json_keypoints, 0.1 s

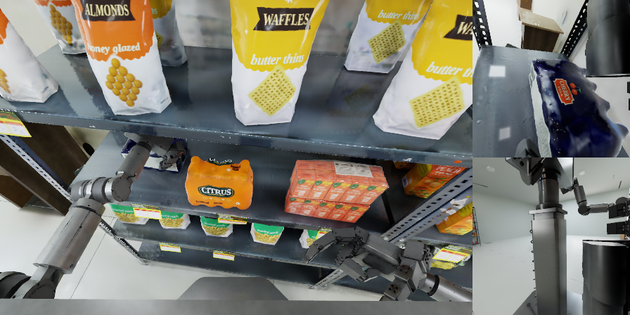R 136 -263 164, -74 67 1, -43 -50 75, 128, tips -102 -12 161, -186 -149 141, -165 -174 143, -51 -79 41, -35 -101 41. L 584 270 118, 10 50 -86, 85 41 34, 161, tips -106 7 160, -200 183 119, -177 207 119, -46 83 41, -29 104 41. Base. Head 0 50. Camera 37 -2 706, 65 -1 -76, 0 -100 1
{"right": {"points": [225.8, -343.4, 163.1, 168.5, -226.6, 108.6, 104.4, -300.0, 220.3], "thumb": [-102.4, -12.2, 161.0], "index": [-185.7, -149.4, 141.5], "middle": [-164.8, -174.0, 142.8], "ring": [-51.0, -79.5, 41.4], "little": [-34.7, -101.0, 41.1]}, "left": {"points": [571.8, 209.9, 221.3, 660.9, 307.2, 149.1, 507.0, 233.6, 87.7], "thumb": [-106.3, 7.5, 160.0], "index": [-199.7, 182.7, 118.8], "middle": [-177.1, 206.9, 119.0], "ring": [-46.4, 83.4, 41.1], "little": [-28.7, 103.8, 41.2]}, "base": [0.0, 0.0, 0.000], "head": [0.002, 0.873]}

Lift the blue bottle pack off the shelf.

{"right": {"points": [226.0, -343.3, 163.2, 168.3, -227.0, 109.4, 105.0, -299.5, 219.6], "thumb": [-102.2, -11.4, 161.2], "ring": [-51.0, -79.7, 42.1], "little": [-34.7, -101.1, 41.5]}, "left": {"points": [584.5, 206.3, 213.2, 671.8, 304.1, 139.8, 516.8, 231.4, 81.4], "index": [-199.3, 182.3, 119.3], "middle": [-176.6, 206.5, 119.5], "ring": [-46.6, 83.5, 40.4], "little": [-28.7, 103.8, 41.1]}, "base": [-0.2, 0.1, 0.000]}
